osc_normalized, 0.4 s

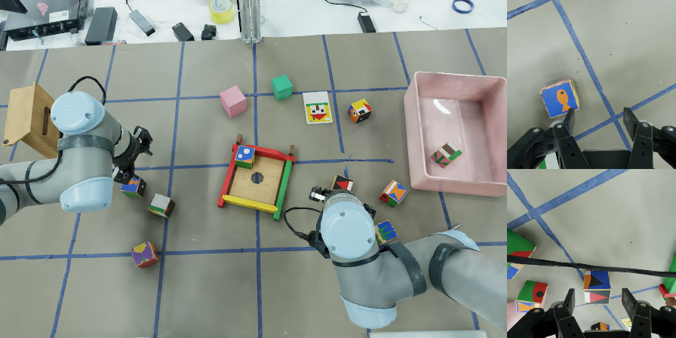R 420 -205 73, 46 -20 -87, 41 91 0, 65. L 528 293 76, 15 3 -99, 89 -43 13, 65. Camera 177 -20 801, 41 3 -91, -2 -100 -4

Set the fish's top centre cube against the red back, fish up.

[0.000, 0.000, 0.000, 0.000, 0.000, 0.000, -0.48, -0.122, 0.092, 0.042, -0.031, 0.113, 0.192, -0.48]
